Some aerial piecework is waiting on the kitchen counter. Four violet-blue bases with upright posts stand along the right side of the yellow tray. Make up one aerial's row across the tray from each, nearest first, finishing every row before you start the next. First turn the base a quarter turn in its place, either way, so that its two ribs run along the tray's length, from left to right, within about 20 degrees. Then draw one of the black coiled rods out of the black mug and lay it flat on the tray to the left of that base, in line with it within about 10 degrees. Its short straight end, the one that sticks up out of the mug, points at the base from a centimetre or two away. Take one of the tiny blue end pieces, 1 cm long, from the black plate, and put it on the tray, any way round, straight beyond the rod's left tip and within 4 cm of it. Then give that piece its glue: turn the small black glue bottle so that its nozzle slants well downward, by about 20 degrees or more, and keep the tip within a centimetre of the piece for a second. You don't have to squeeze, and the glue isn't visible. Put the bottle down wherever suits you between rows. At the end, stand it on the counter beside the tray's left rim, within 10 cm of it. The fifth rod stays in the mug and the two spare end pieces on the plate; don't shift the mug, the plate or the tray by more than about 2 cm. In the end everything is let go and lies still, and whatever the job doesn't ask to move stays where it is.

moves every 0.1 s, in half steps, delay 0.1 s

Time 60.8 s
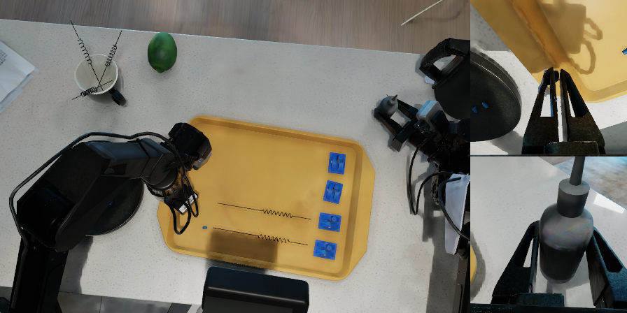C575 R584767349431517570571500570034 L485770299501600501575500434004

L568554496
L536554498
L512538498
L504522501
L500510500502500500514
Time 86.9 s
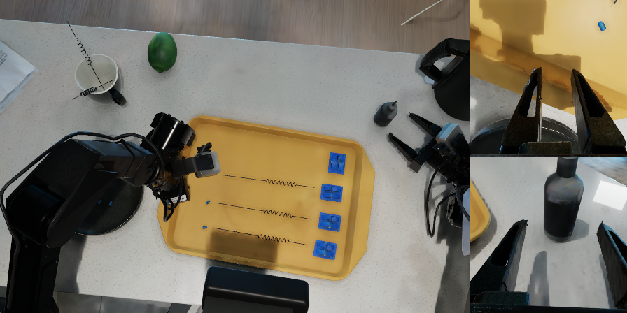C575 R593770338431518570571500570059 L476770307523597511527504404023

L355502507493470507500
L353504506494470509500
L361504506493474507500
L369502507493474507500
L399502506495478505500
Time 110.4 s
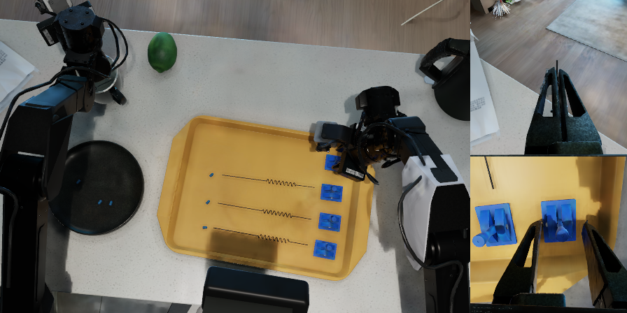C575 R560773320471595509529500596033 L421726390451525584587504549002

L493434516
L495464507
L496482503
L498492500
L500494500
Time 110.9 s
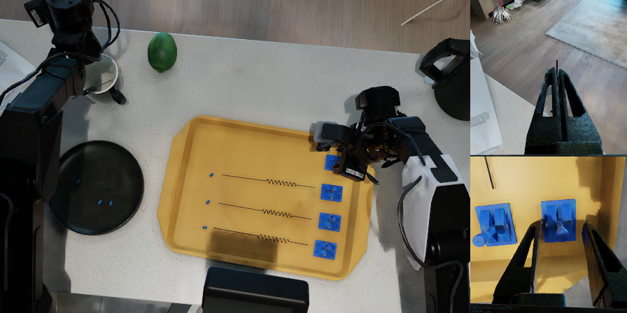C575 R560773320471595509529500596033 L420718392451524584587503549002

L500494500
L500492500
L500494500
hold
R502484498502502502500 L533502490490512504500
R504468497503502504500 L564508481481526509500
R517452493509508515500 L606512465472540515500
R529444493517512525500 L628520455469550518500
R557458490523520537500 L641524447469554518500
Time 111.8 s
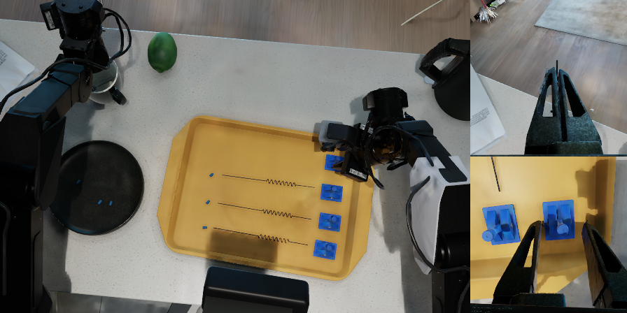C575 R562766319461591516532497595033 L437720387470534589595519524002

R570476494526526546500 L638526443469554518500
R589500507529530550526 L640532441471556517499
R595520518529530552526 L640534439475556517500
R594534536530528554515 L637538435476554516500
R590544547529528552500 L636542431478556516500
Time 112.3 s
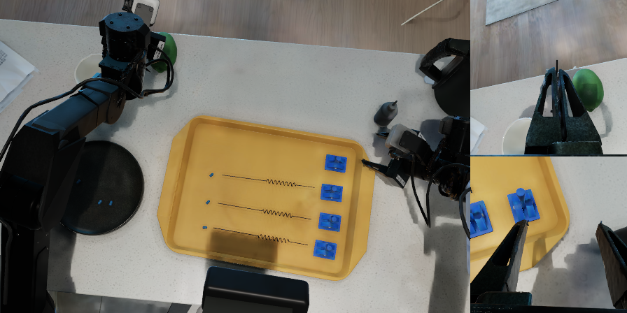C575 R580763325432554550556493583059 L470728373506553584589535472002

R575544556526526546500 L634542432482556515500
R561538558526522542500 L632544432482556515500
R539528550522514531500 L632552428484560513499
R527520538518510519500 L630554428486560511499
R512510520510506508500 L625556425486560513499
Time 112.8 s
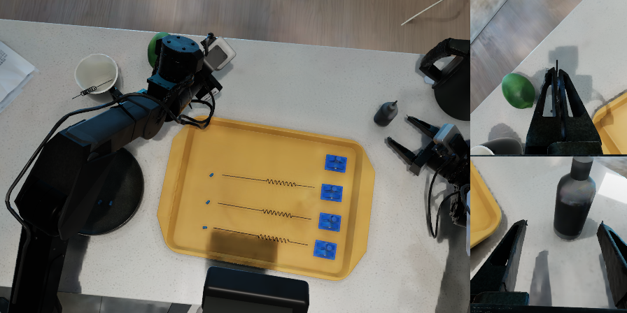C575 R593771337430520569570502571059 L502738356537567565558538428002

R504500510506502501500 L625556425488564510499
R501496504 L622558422489566508500
R500496502 L618562420489568508499
L613566417491562506499
L609568416492554503499
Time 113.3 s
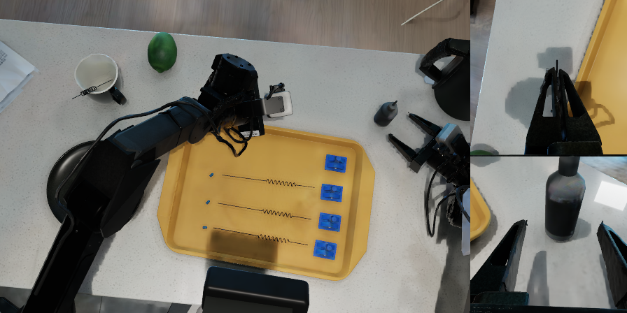C575 R593771338430517570571500571059 L531751337559575530505534406002

L595578416494538501499
L583584418498522500500
L556580435498510502500
L534574449
L514554475
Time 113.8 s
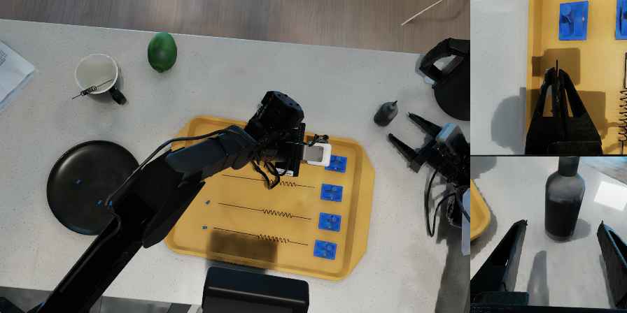C575 R593771338430517570571500571059 L549768320564575517486532406002

L503538491
L500518498
L498508500
hold
hold
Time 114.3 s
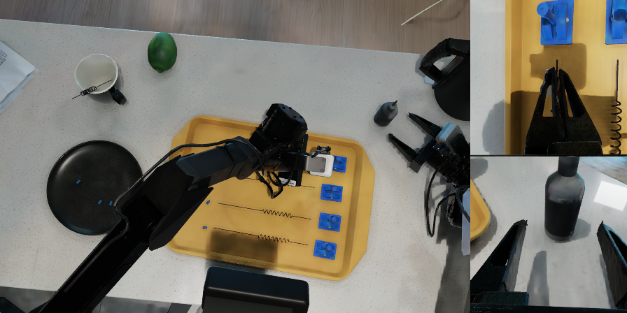C575 R593771338430517570571500571059 L549773319563576516486532406002

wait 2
L501512504500500500509
L503520508
L506528509
L505532507
L505524503
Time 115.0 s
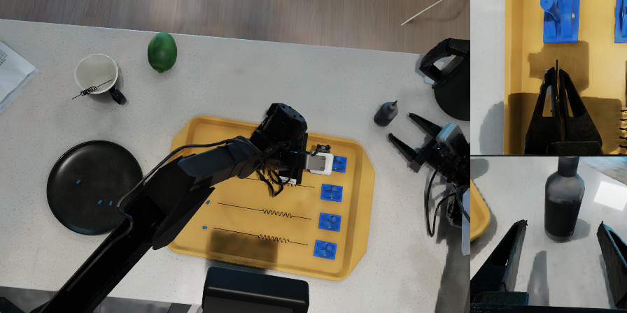C575 R593771338430517570571500571059 L550777321563576517487532406002

L504516501
L502506500
hold
hold
hold
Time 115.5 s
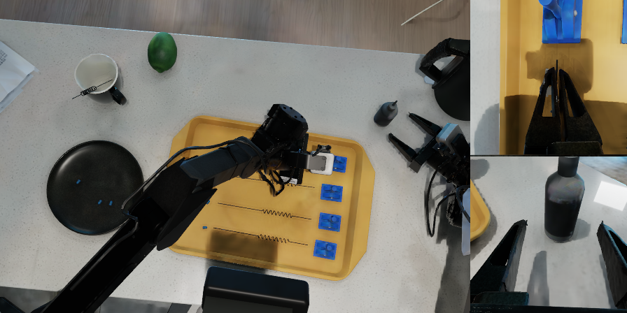C575 R593771338430517570571500571059 L550779321563576517487532406002

L500502500500500500514
L500502500500500500511
L500502498500500500506
hold
hold
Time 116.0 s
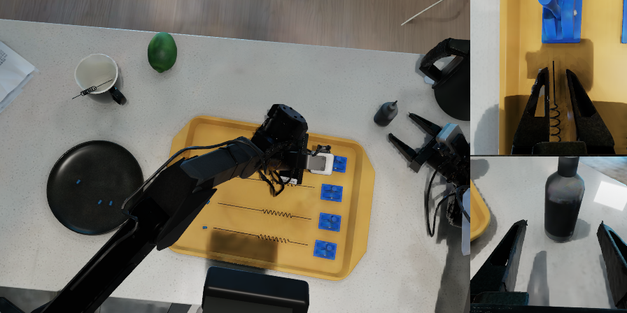C575 R593771338430517570571500571059 L550779321563576517487532406013

hold
L496488499
L487476498
L481458497500500500517
L480442500502500498517
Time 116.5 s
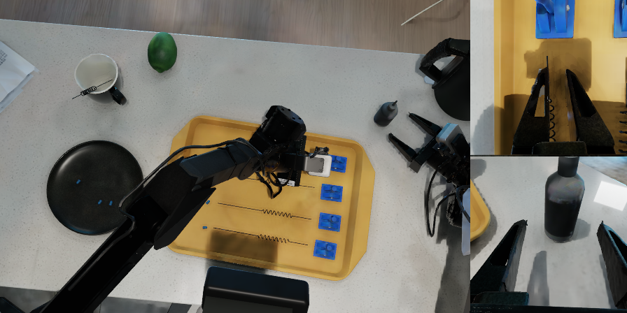C575 R593771338430517570571500571059 L548777320562577516486531406020

L484446499502500498510
L487456496
L493476497
L498492498
hold
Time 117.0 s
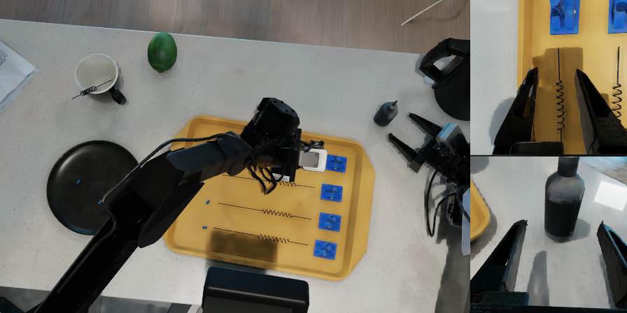C575 R593771338430517570571500571059 L546767320563575517487532406029

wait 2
L473502495495492505500
L442502494491486508500
L404502495488476512500
L380496499488468514500
L362498492485466517500
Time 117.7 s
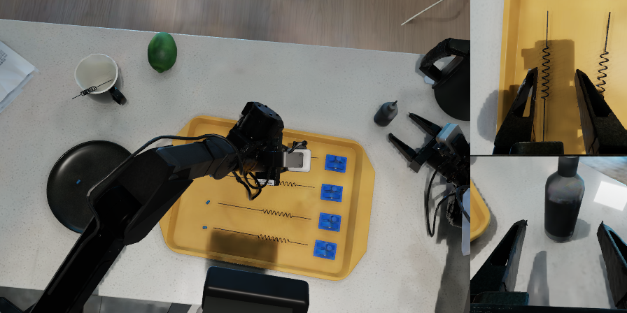C575 R593771338430517570571500571059 L530769318555581519499524403029

L358500488483466517500
L356500489483466517493
L358498490485466517493
L358498488485464517495
L358500488483464517500
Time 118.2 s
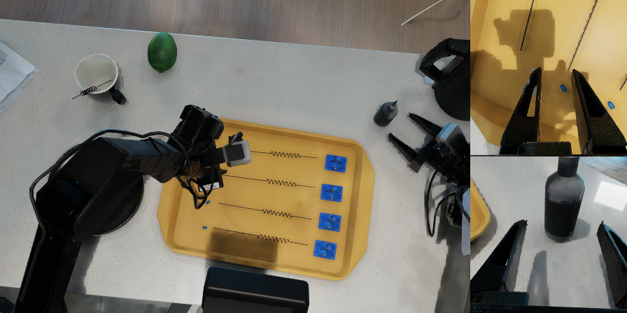C575 R593771338430517570571500571059 L496770315537591519525510404023

L356500487483464517500
L356500487483464519500
L356500487483464519500
L358500488483464517500
L356502489483462517500
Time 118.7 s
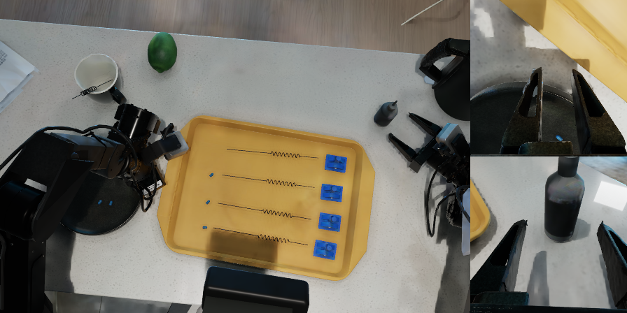C575 R593771338430517570571500571059 L461771312517598513552502415023

L358502487483462517500
L366500487485466517500
L374500490486468515500
L404500495490476512500
L429500498494482509500
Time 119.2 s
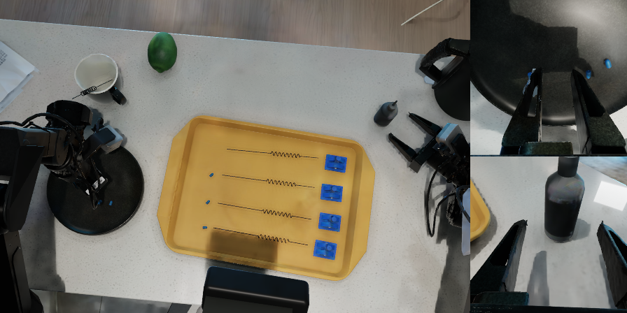C575 R593771338430517570571500571059 L430772309502600503574501433023

L467500500497492505500
L487500498
hold
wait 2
R490502510 L500510500498498500493
R481504520 L498522498498494500493
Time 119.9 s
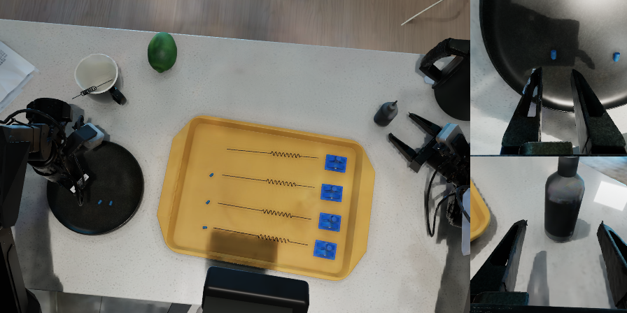C575 R594771339431517570571500570059 L426772309500600501576501435020

R471506530500498500490 L498532498500494500500
R459510534500498500490 L498536498500494500500
R461514531500498500494 L499532496
R464512527 L499528496
R477510518 L500518498
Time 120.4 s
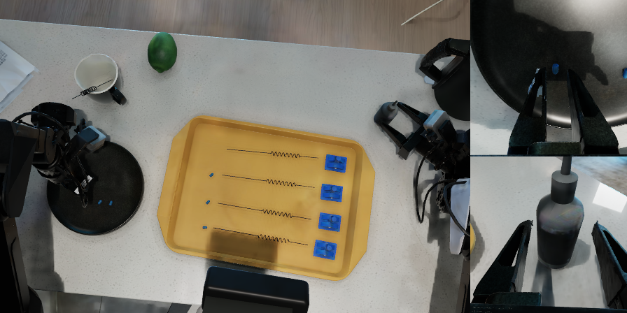C575 R587771347431517570571500570051 L426779309500600501578501438016

R484506511 L502512500
R490506504500500500472 L502506500500498500484
R494506501500500500472 L500506500500498500484
R496506499500500500484 L501506496498500500495
R496506499498500500489 L501506496
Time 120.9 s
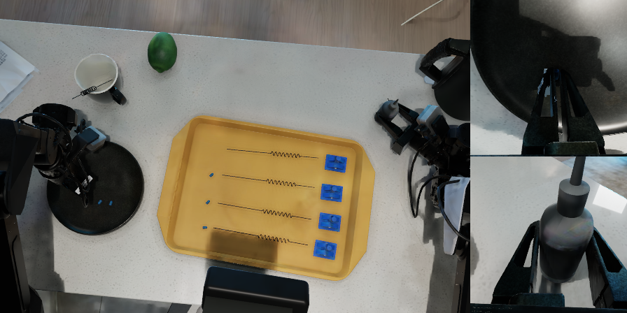C575 R585771348431517570571499570034 L425780310499600502579502438004

R496506499498500500489 L501506496
R496504499500500500489 L502506498
R496504499 L502506498
R498504498 L501506496
R498492498 L501494496
